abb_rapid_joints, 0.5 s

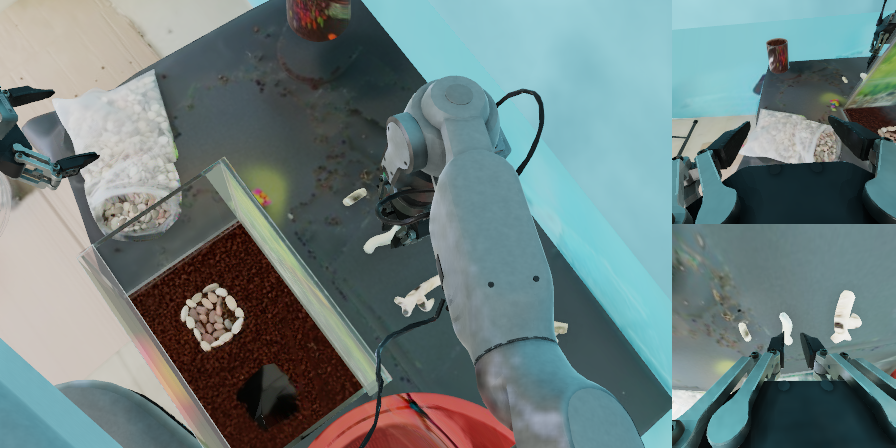R joints -10 71 -47 66 151 -16 77, 455 -39 42, -17 7 -98, -46 -89 2, 25. L joints 121 -50 -42 -113 -33 -1 7, 299 335 137, 79 -20 -58, -25 -97 0, 100. Camera 145 -198 1096, 25 20 -95, 63 -78 0
T_ROB_R: MoveAbsJ [-10.2,71.3,-46.7,65.7,150.8,-16.3,76.7], vmax, fine, tool0;
T_ROB_R: g_MoveTo 25.3;
T_ROB_L: MoveAbsJ [120.5,-50.3,-42.3,-112.8,-32.7,-0.9,7.5], vmax, fine, tool0;
T_ROB_L: g_MoveTo 100.4;

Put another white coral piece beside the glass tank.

T_ROB_R: MoveAbsJ [-11.1,61.7,-43.3,74.7,151.5,-5.3,77.9], vmax, fine, tool0;
T_ROB_R: g_MoveTo 24.7;
